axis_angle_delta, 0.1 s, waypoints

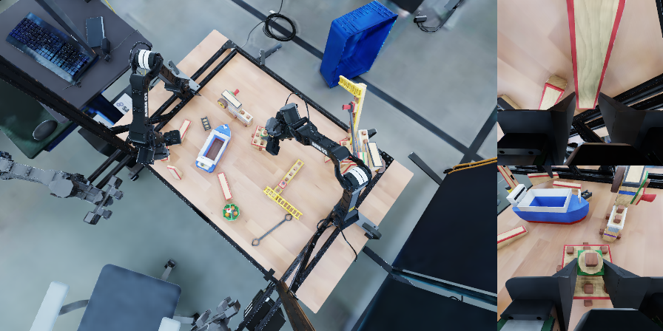R 74 10 83, -31 63 -71, 92 38 -6, 31. L -235 348 48, 16 18 -97, -76 65 -1, 31. Camera -271 -193 1109, 18 16 -97, 65 -76 0

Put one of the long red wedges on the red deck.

right position: -2.7 0.0 3.3; rotation: -0.42 0.78 -0.47 23.5; gripper: 0.0
left position: 2.9 -5.8 5.7; rotation: -0.83 0.00 -0.56 9.5; gripper: 0.0
